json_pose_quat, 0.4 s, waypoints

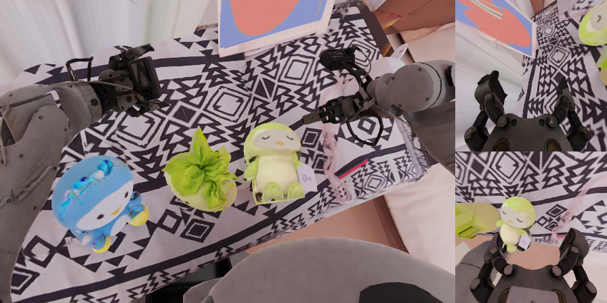R 389 -215 192, 12 22 -97, 28 -94 -18, 121. L 461 151 197, 51 -80 -32, -82 -34 -47, 106. Camera 151 202 856, 22 -27 -94, -6 -96 26
{"right": {"position": [0.389, -0.215, 0.192], "rotation": [0.101, -0.983, -0.135, -0.073], "gripper": 0.121}, "left": {"position": [0.461, 0.151, 0.197], "rotation": [0.139, 0.588, -0.559, 0.567], "gripper": 0.106}}

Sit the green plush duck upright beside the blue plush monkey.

{"right": {"position": [0.380, -0.200, 0.211], "rotation": [0.070, -0.987, -0.117, 0.081]}, "left": {"position": [0.455, 0.108, 0.189], "rotation": [0.151, 0.402, -0.665, 0.611]}}
